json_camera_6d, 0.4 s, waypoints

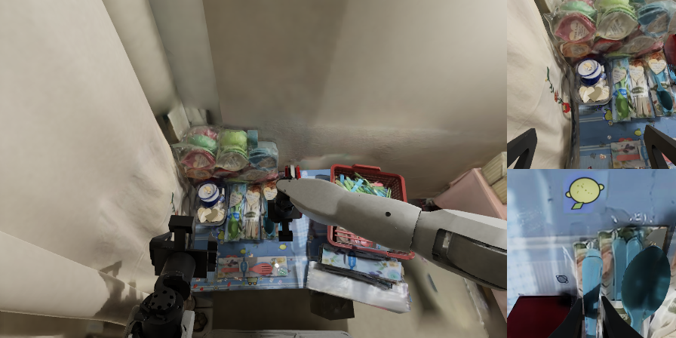R 99 180 888, 2 56 83, -100 1 1, 15. L -145 155 576, -3 -35 94, 99 9 7, 88. Base. Camera 889, -2 -56 -83
{"right": {"position": [0.099, 0.180, 0.888], "rotation": [0.001, 0.829, -0.560, -1.000, 0.010, 0.014], "gripper": 0.015}, "left": {"position": [-0.145, 0.155, 0.576], "rotation": [0.104, -0.934, -0.341, 0.994, 0.087, 0.066], "gripper": 0.088}, "base": [0.000, 0.000, 0.000]}

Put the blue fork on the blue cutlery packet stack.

{"right": {"position": [0.099, 0.187, 0.897], "rotation": [0.002, 0.827, -0.562, -1.000, 0.011, 0.014], "gripper": 0.000}, "left": {"position": [-0.145, 0.155, 0.576], "rotation": [0.104, -0.934, -0.342, 0.994, 0.087, 0.066], "gripper": 0.088}, "base": [0.000, 0.000, -0.001]}
